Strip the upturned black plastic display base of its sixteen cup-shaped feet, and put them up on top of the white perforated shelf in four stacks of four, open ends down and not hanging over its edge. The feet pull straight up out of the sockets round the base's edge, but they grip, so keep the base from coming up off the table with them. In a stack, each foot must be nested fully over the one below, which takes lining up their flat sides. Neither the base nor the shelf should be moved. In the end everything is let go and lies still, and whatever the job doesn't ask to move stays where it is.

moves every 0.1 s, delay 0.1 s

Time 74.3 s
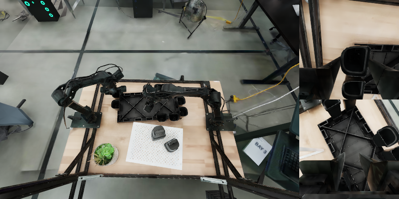C564 R496703341460590516547505588036 L434717366500600508600499507061

R469548532503517498500
R475545524503513499500
R480542520502511500500
R489535511501506501500
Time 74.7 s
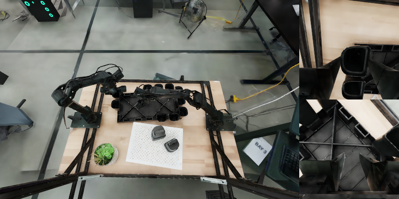C564 R485722353467590528565500576036 L434717366500600508600499507061

R496530504
R500522500
R500515500
R502510500500500499500
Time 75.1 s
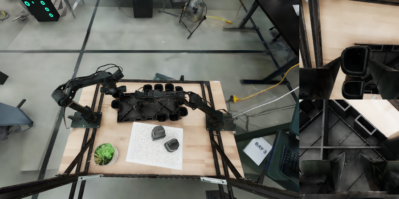C564 R484733355467590530568500574036 L434717366500600508600499507061

R503509499500500498500
R507515498499500496500
R510520498498500494500 L500500500
R510519498498500494500 L500496501
